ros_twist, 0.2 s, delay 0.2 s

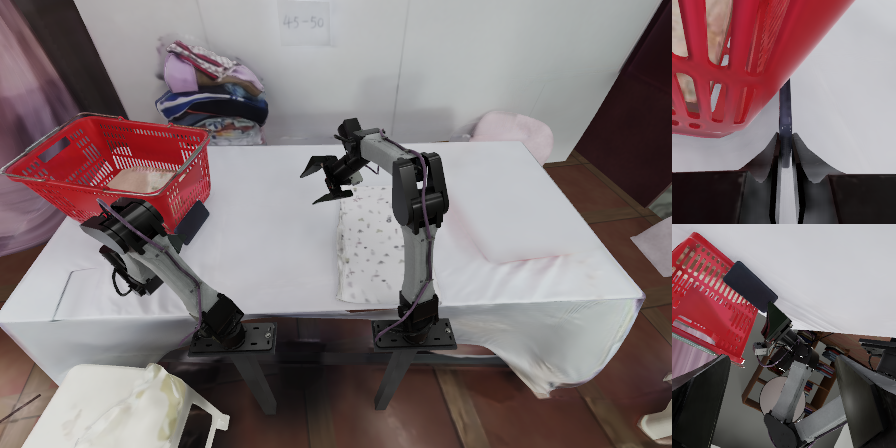R 376 34 180, 14 65 -75, -78 -39 -48, 86. L 309 443 45, 97 -24 -8, -20 -92 32, 8. Camera -338 -4 799, 68 -4 -74, -3 -100 2

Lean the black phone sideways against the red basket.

right_twist: {linear: {x: 0.006, y: 0.002, z: -0.005}, angular: {x: -0.01, y: 0.02, z: -0.01}}
right_gripper: {position: 0.087}
left_twist: {linear: {x: 0.004, y: 0.009, z: -0.020}, angular: {x: 0.00, y: 0.00, z: 0.00}}
left_gripper: {position: 0.000}
